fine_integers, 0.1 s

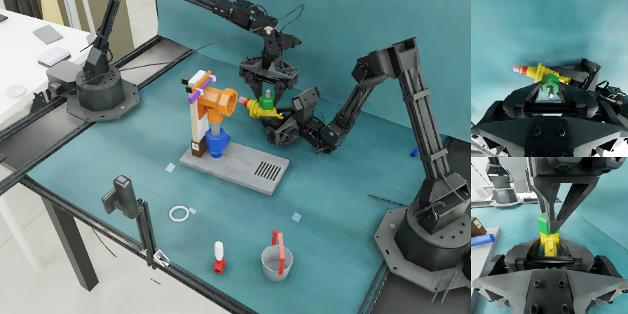R 192 24 31, 22 97 -11, 98 -22 -1, 40. L 195 32 79, -1 -4 -100, 8 -100 4, 42. Camera -682 -439 796, 61 40 -69, 55 -84 0
19171,2362,3081,-14574,-11616,-13055,3990,19460,3240,7880,30959,1301,-116,4159

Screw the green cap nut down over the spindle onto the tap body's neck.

19180,2358,3081,-14575,-11614,-13057,0,19406,3316,7606,31061,873,-114,3430
